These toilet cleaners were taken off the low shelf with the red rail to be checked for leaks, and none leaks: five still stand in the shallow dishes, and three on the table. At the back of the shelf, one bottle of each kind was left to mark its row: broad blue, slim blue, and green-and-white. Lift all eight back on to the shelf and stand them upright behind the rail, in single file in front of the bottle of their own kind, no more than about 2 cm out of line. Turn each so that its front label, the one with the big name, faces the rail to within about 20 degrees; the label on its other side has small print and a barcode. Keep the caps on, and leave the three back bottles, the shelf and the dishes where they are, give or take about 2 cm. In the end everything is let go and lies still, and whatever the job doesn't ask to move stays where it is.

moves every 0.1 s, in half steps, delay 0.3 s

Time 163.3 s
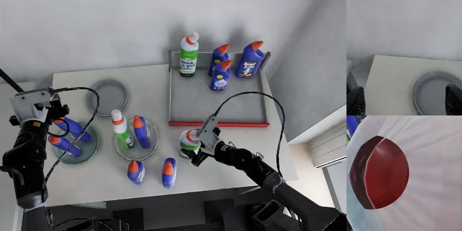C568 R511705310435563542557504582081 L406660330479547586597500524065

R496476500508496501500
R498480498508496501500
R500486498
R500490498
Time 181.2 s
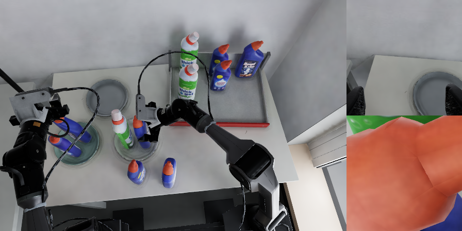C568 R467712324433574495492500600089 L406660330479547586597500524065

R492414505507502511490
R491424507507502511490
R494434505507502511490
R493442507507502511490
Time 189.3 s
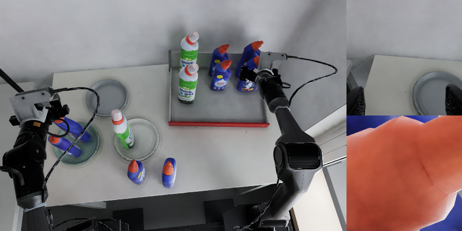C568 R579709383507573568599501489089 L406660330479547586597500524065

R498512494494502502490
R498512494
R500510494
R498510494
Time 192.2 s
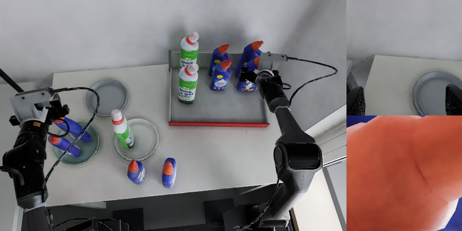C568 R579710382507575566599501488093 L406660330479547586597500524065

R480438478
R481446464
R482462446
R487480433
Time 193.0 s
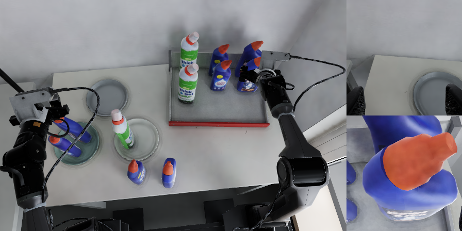C568 R574698373506575566599502488093 L406660330479547586597500524065

R436494473502466496500
R434496475502466498500
R428498472502462498500
R438498477502468498500
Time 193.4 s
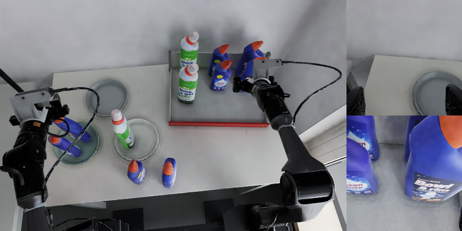C568 R565697364497575566600500504093 L406660330479547586597500524065

R434498475502466500500
R428498472502464502500
R436500477502470502500
R430500474500468504500
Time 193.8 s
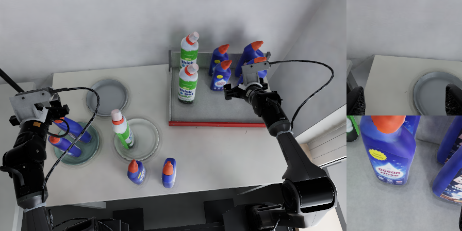C568 R556696360487575564598500520093 L406660330479547586597500524065

R424502470500466506500
R434504473500470506500
R428506468497466508500
R420508467497464508500
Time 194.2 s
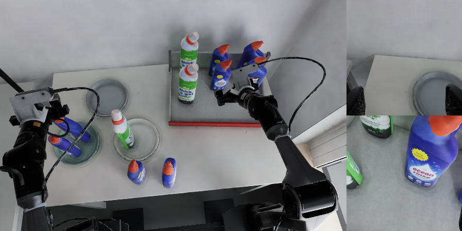C568 R545696356474574562592500539093 L406660330479547586597500524065

R432508472496468506500
R426508468496466506500
R421512465495462508500
R434512473496468506500
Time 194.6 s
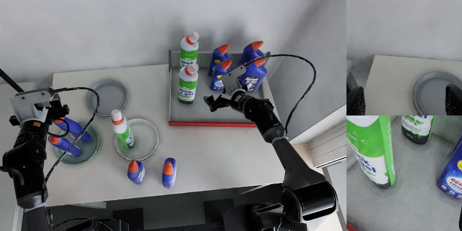C568 R536695352462573557585502553093 L406660330479547586597500524065

R428514472495466508500
R420514467495462508500
R432512472493468507500
R426508470495464508500
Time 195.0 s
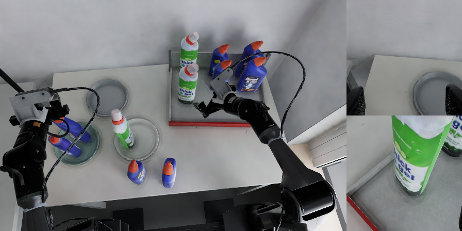C568 R525695347450571550573503568093 L406660330479547586597500524065

R418508467495460510500
R405508460495454512500
R399508456495450514500
R399506456495448516500
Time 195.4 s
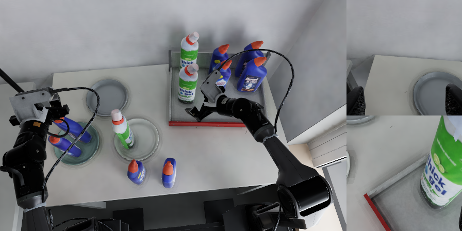C568 R516696344442570541560503580093 L406660330479547586597500524065

R399502454497448516500
R402500452496448520500
R402498448496448522500
R404496448494448524500
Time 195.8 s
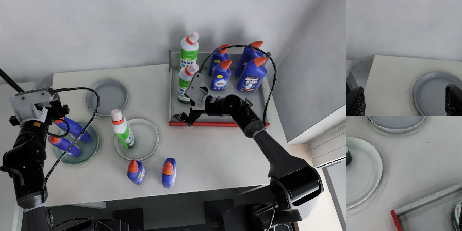C568 R504697340432568529542503591093 L406660330479547586597500524065

R408492446494448524500
R432490452492460521500
R440486453492464521500
R444484453492466523500
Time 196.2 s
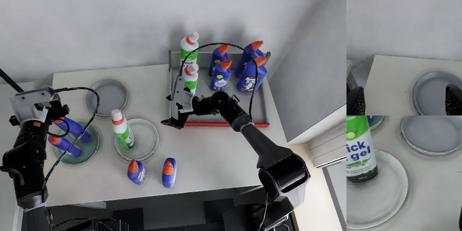C568 R489699336423562513517501599093 L406660330479547586597500524065

R443482455492466523500
R451480456490470521500
R457478456490472521500
R463476457490474521500
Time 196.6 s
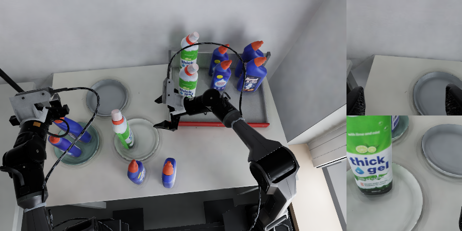C568 R482700333419558502502499600093 L406660330479547586597500524065

R465476457490476521500
R467474457488476521500
R467472457488476521500
R467472457488476521500
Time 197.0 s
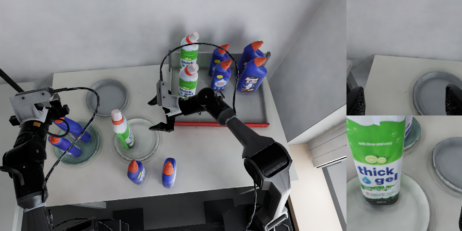C568 R477701332417555496493497600093 L406660330479547586597500524065

R471472458488478519500
R477470460489480517500
R481468462487484517500
R485468465487486517500
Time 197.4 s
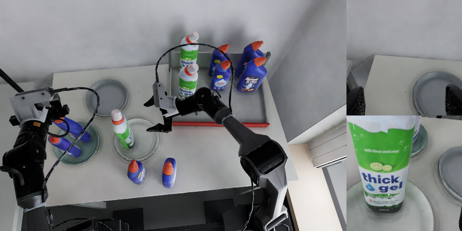C568 R474701331415553492488496599093 L406660330479547586597500524065

R487470465487486515500
R487470465487486515500
R487470465487486515500
R489474467489488513500
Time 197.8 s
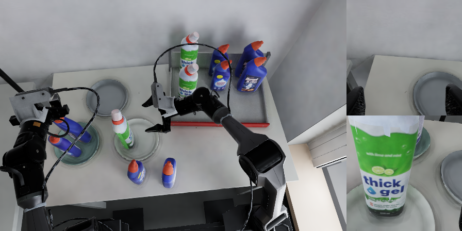C568 R473701330415552490486496599093 L406660330479547586597500524065

R492480473491490509500
R495488482494492505500
R499494490496496504500
R500498496
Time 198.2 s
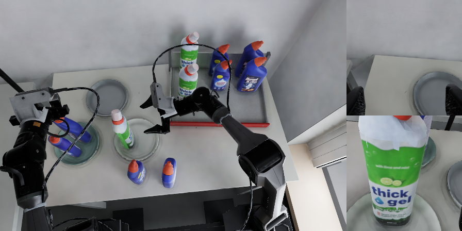C568 R472699328413547485483499598093 L406660330479547586597500524065

hold
hold
hold
hold
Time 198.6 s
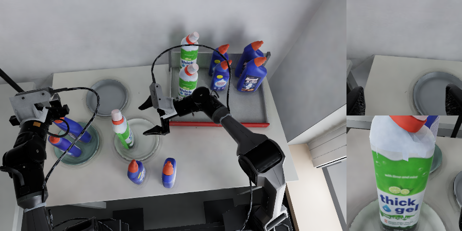C568 R471697326412545482480500598093 L406660330479547586597500524065

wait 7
R482500497
R466500495
R442502493
R430498494
R444496499
R452496500
R458494503502506502500
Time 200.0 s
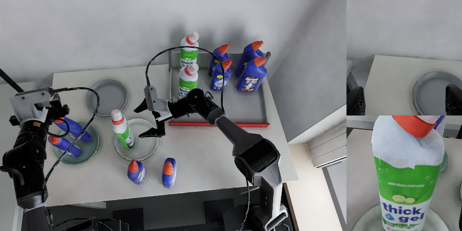C568 R466699324413545480478501598093 L406660330479547586597500524065

R459492505502506502500
R465490505502506502500
R471488506502506502500
R475488506504506502500
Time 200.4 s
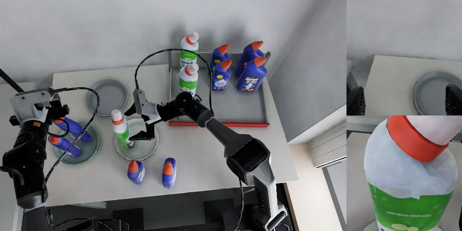C568 R458701322413546480478502598093 L406660330479547586597500524065

R477486508504506502500
R479486508504506502500
R479486508504506502500
R481486509504506502500
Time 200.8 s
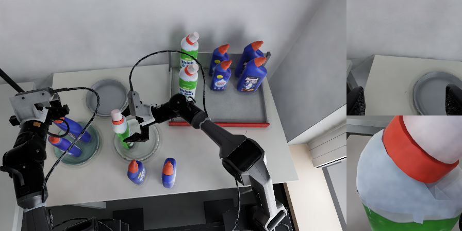C568 R454702321413546480478502598093 L406660330479547586597500524065

R485484509504506502500
R491482511504506502500
R495480512504506502500
R497480512504504502500
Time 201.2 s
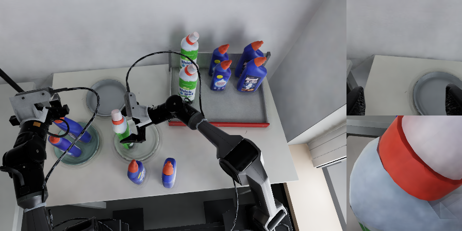C568 R451703320413546480478502598093 L406660330479547586597500524065

R497480512504504502500
R497482512504504502500
R497486508504504502500
R500490506
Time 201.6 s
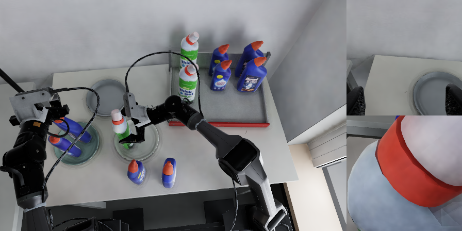C568 R450702321413545480479502598093 L406660330479547586597500524065

R500492504
R502492502
R500492500
R500494500
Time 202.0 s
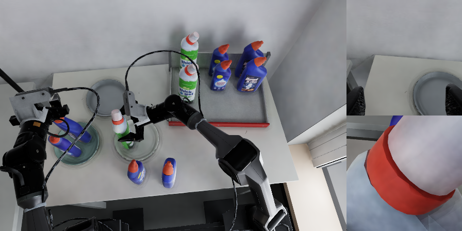C568 R450701322413545482480501598093 L406660330479547586597500524065

R500496498
hold
hold
hold
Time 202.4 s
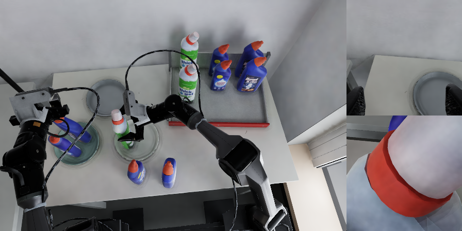C568 R450701322412545482481501598093 L406660330479547586597500524065

hold
hold
R500502500500500500460
R500502500500500500460
R500502500500500500464
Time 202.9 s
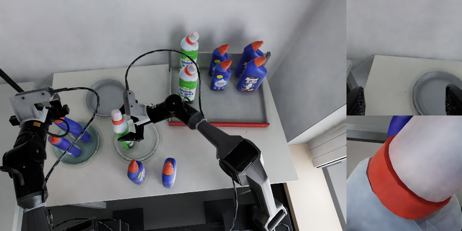C568 R450700322412545483481500598093 L406660330479547586597500524065

R500502500500500500476
R500502500500500500476
R500502500500500500476
R500486500
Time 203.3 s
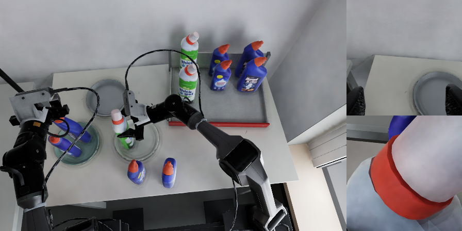C568 R450700322412545483480500598067 L406660330479547586597500524065

R502472500
R502448500
R502424498
R500418496
R498412496503500508490
R498420496503500512490
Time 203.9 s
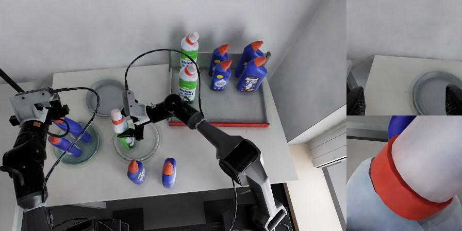C568 R450700322413547483481501598067 L406660330479547586597500524065

R498428498503500512490
R498430498505500512490
R496430498505502512490
R498434500505502512490
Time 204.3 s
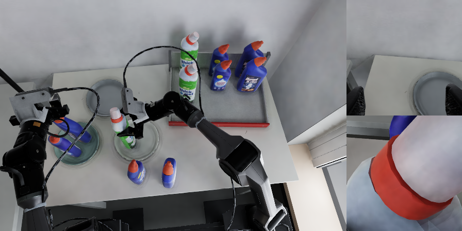C568 R450698322415549481480503598067 L406660330479547586597500524065

R498434500505502512490
R498440500505502510490
R498456500503500508490
R498478502
